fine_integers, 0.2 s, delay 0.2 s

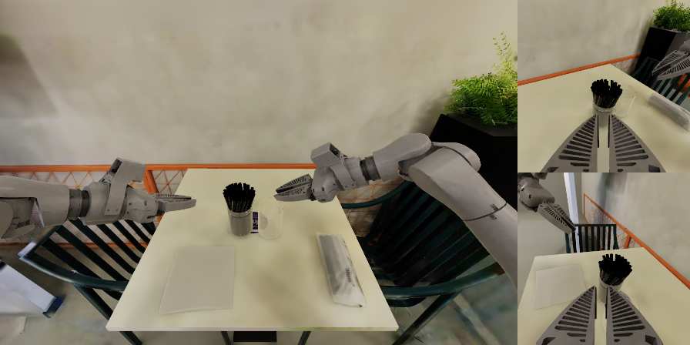R 531 -39 261, 30 77 -56, 95 -29 11, 17. L 494 223 261, 62 -57 -53, -61 -78 12, 17. Base. Camera 46 23 660, 83 0 -56, 1 -100 0
53108,-3944,26074,-19037,-14939,-11093,1698,49416,22296,26107,23283,-7211,12174,1697,0,0,0

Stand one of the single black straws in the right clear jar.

53105,-3952,26074,-19054,-14916,-11091,1665,49410,22291,26090,23283,-7213,12172,1662,1980,-130,0
